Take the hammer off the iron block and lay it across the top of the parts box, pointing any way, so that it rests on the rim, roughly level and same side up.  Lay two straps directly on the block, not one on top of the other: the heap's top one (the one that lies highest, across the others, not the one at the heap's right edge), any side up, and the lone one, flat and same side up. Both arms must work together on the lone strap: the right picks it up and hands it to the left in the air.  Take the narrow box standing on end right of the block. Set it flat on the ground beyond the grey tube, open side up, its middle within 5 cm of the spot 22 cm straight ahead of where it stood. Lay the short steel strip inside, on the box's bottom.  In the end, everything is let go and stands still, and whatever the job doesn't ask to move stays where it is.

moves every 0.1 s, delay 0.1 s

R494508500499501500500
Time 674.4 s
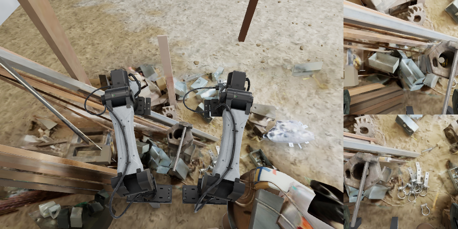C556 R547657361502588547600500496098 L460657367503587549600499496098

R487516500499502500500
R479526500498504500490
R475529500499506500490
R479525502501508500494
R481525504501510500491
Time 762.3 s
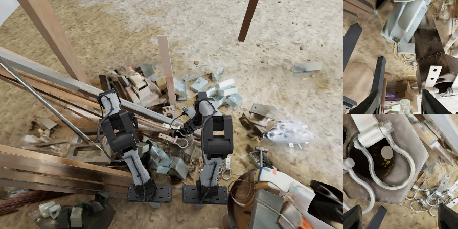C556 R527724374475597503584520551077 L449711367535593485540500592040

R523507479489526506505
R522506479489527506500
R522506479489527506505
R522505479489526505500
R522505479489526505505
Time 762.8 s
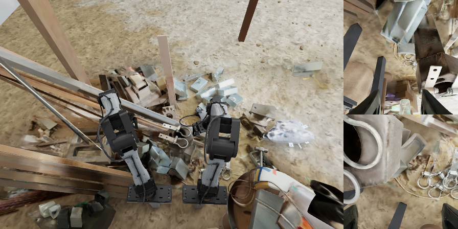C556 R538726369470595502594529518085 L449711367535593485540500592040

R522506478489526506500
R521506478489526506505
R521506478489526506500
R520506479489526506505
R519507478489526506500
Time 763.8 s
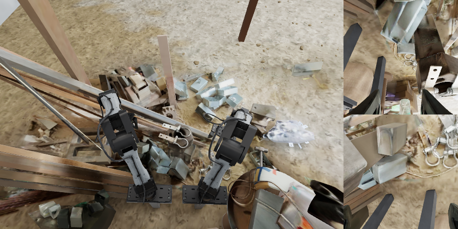C556 R557729358463593506580535451095 L449711367535593485540500592040

R499529490488527507500
R495532495489527507500
R493534498489528506500
R491536501490528506500
R491537501490529505500
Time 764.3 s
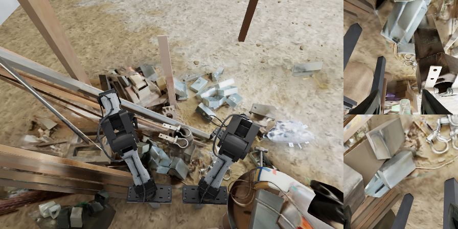C556 R556738357458591507560533427095 L449711367535593485540500592040

R490537503490529505500
R491537503490529505500
R491536504490529505500
R489536503491528505500
R488536503491528505500
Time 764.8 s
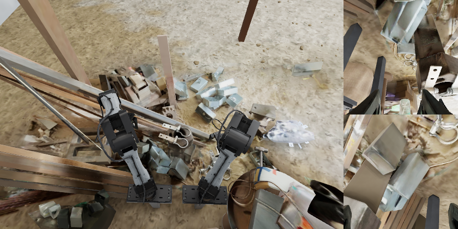C556 R554750358457589512530527408095 L449711367535593485540500592040

R489536503490528505500
R489537503490528505500
R490536503490529504500
R489536501490529504500
R489535501490529504500
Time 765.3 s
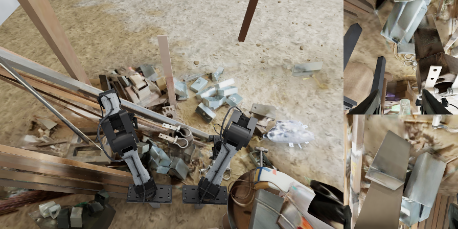C556 R550762360456588517497517401095 L449711367535593485540500592040

R490536502491529504500
R490536502491529505500
R486539504491528504500
R482542505491527504500
R484532504493520503500
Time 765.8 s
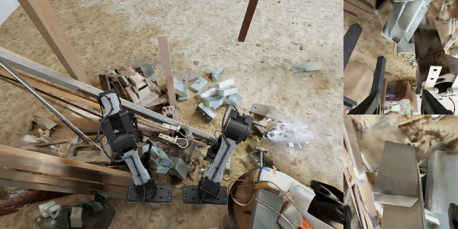C556 R545776363458588521463505407095 L449711367535593485540500592040

R483528504495514502500
R484523506498510501500
R483523506498507501500
R483522503498505501500
R487519501498504500500
